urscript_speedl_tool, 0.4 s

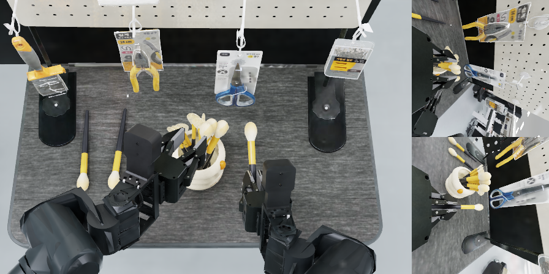R 92 1035 349, -14 61 78, 99 11 9, 12. L -27 920 380, 47 41 78, 88 -17 -44, 37. Camera 1143, 0 92 39, 100 0 0

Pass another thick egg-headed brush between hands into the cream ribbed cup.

speedl(in_tool([0.052, -0.050, -0.090, 0.27, 0.45, 0.06]), a=5) # right
rq_move(255) # right
speedl(in_tool([0.031, 0.030, -0.036, -0.19, -0.19, -0.06]), a=5) # left
rq_move(166) # left
